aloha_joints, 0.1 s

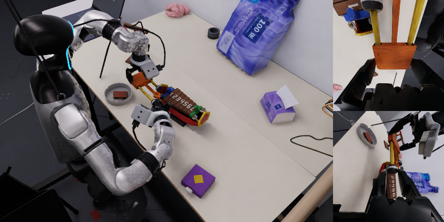R joints -21 -56 19 -5 2 -40 40, 277 -65 150, 30 92 -25, 51 7 86, 24. L joints -116 38 -95 2 -43 74 -72, 283 80 156, -3 9 -99, -99 -16 2, 72. Camera -8 -657 851, 32 58 -75, 88 -48 0
[-2.019, 0.657, -1.661, 0.038, -0.742, 1.292, -1.262, 0.87, -0.367, -0.981, 0.335, -0.079, 0.042, -0.690, 0.691, 0.29]

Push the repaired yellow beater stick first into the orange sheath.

[-2.019, 0.657, -1.661, 0.038, -0.742, 1.292, -1.262, 0.69, -0.381, -0.937, 0.369, -0.200, -0.016, -0.551, 0.665, 0.16]
